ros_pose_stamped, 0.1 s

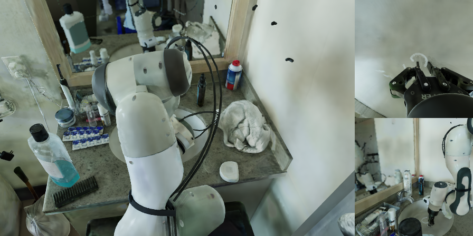R 476 -47 -114, 23 -12 -97, -40 90 -20, 31. Camera -218 20 867, 67 -10 -74, -15 -99 0
pose: {position: {x: 0.4763, y: -0.0475, z: -0.1143}, orientation: {x: -0.214, y: 0.968, z: -0.082, w: 0.099}}
gripper: {position: 0.0313}

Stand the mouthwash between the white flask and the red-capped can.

pose: {position: {x: 0.4747, y: -0.0461, z: -0.1124}, orientation: {x: -0.214, y: 0.969, z: -0.081, w: 0.099}}
gripper: {position: 0.0323}
